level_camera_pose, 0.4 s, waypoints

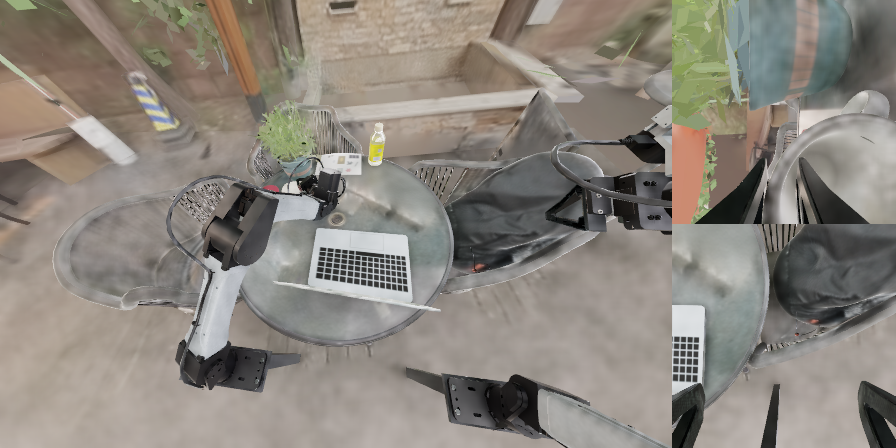R 377 258 174, 5 89 46, 99 0 -11, 98. L -168 491 530, -63 20 75, 20 97 -9, 20. Camera 575, -6 82 56, 100 7 0
R594564293505589546599500489098 L458623383437520575520597491020

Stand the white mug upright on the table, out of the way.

L458623382437520575520597491000
